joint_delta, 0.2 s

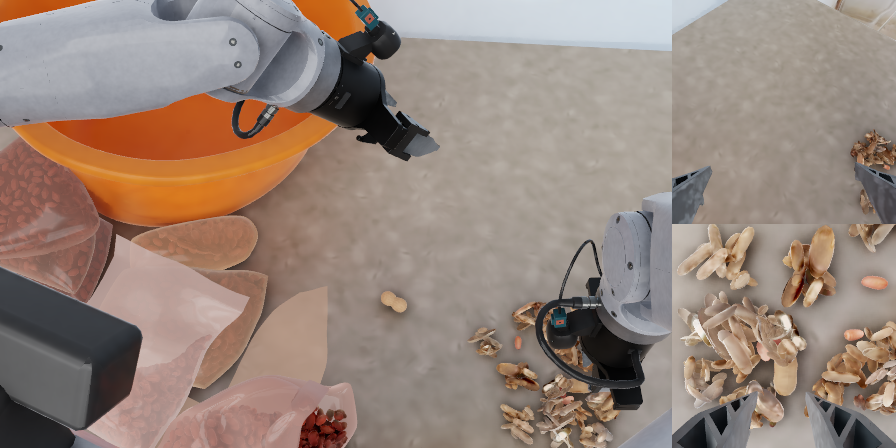R joints 18 -59 -72 -81 36 -4 37, 424 -289 48, 0 0 -100, 91 42 0, 27. L joints 22 -53 -16 -96 -100 45 27, 526 -16 229, 48 -49 -72, -60 -79 14, 83. Camera 1 -166 856, 51 23 -83, 41 -91 0

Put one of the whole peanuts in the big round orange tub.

R500500500500500500500499 L478432568567606497376500
